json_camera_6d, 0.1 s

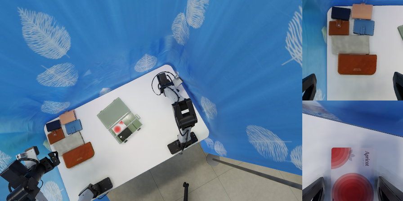R 152 -90 1228, 36 -12 93, 67 73 -16, 68. L -509 282 834, -21 -21 95, 88 -46 9, 98. Camera 1192, -1 -23 -97
{"right": {"position": [0.152, -0.090, 1.228], "rotation": [0.651, -0.678, -0.342, 0.669, 0.725, -0.163], "gripper": 0.068}, "left": {"position": [-0.509, 0.282, 0.834], "rotation": [-0.420, -0.862, -0.285, 0.883, -0.461, 0.093], "gripper": 0.098}}

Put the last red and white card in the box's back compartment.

{"right": {"position": [0.151, -0.087, 1.235], "rotation": [0.653, -0.683, -0.328, 0.670, 0.723, -0.170], "gripper": 0.068}, "left": {"position": [-0.509, 0.282, 0.834], "rotation": [-0.419, -0.862, -0.286, 0.883, -0.460, 0.094], "gripper": 0.098}}
